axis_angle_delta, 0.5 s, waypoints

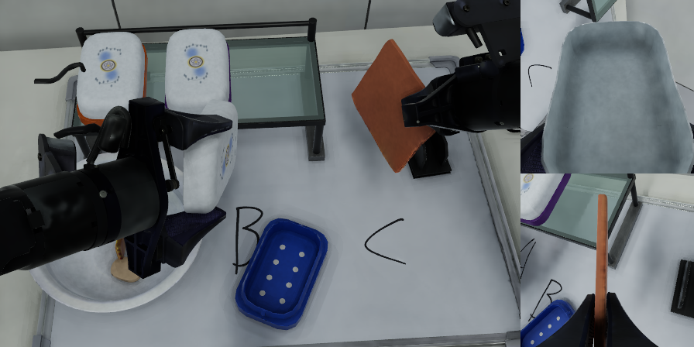R 383 -167 228, 51 43 -74, 38 -89 -25, 5. L 281 43 283, 53 -69 -49, 58 -11 80, 77. Camera 2 7 729, 52 -2 -85, -5 -100 -1

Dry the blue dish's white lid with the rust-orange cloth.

right position: 6.0 -6.3 -4.5; rotation: -0.71 0.17 -0.69 20.5; gripper: 0.0
left position: 0.1 0.0 -1.4; rotation: -0.72 0.66 0.20 12.1; gripper: 6.6
